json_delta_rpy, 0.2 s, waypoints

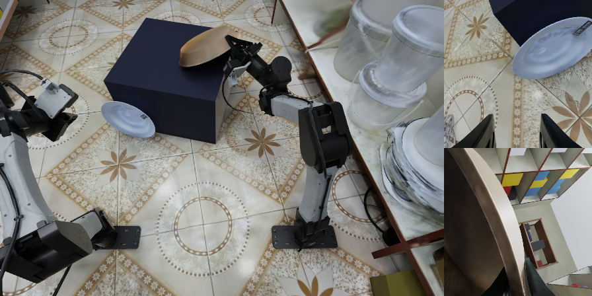R 491 -69 358, 55 74 39, -21 -32 92, 9. L 262 371 297, 76 -13 -64, -48 -78 -41, 35. Camera -179 -40 829, 53 -1 -85, -1 -100 1

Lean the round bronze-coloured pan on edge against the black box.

{"right": {"position": {"x": -3.2, "y": -1.5, "z": 6.8}, "rotation": {"roll": 0.4, "pitch": -1.1, "yaw": -0.5}, "grip": 0.05}, "left": {"position": {"x": 0.1, "y": 0.0, "z": -0.1}, "rotation": {"roll": 0.0, "pitch": 0.1, "yaw": 0.0}, "grip": 0.36}}
